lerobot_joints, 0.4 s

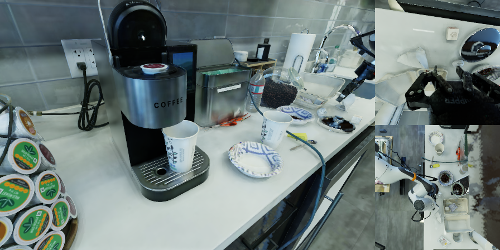R joints -40 28 4 -99 17 139 -56, 602 -398 85, 32 5 -95, -12 99 1, 63. Camera 338 618 373, 72 -48 -49, -55 -84 2
{"j1.pos": -39.6, "j2.pos": 27.6, "j3.pos": 3.6, "j4.pos": -99.3, "j5.pos": 16.9, "j6.pos": 139.4, "j7.pos": -55.6, "grip.pos": 72}

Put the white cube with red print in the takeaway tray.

{"j1.pos": -43.5, "j2.pos": 18.0, "j3.pos": 4.3, "j4.pos": -113.5, "j5.pos": 21.6, "j6.pos": 143.7, "j7.pos": -62.9, "grip.pos": 71}
